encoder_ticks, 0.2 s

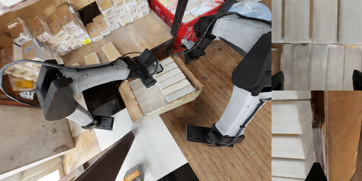R joints 9 130 107 -68 -8 -19, 423 -229 36, -5 13 -99, 47 -87 -14, 0. L joints -45 110 73 -29 4 12, 301 -1 45, 23 -33 -91, -85 -53 -2, 84. Camera 54 -10 567, 29 17 -94, 10 -98 -15
2155,3532,3264,1273,1961,1832,0,1534,3303,2880,1717,2095,2187,84

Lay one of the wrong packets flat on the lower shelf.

2160,3547,3255,1279,1942,1825,0,1529,3320,2870,1745,2110,2201,84
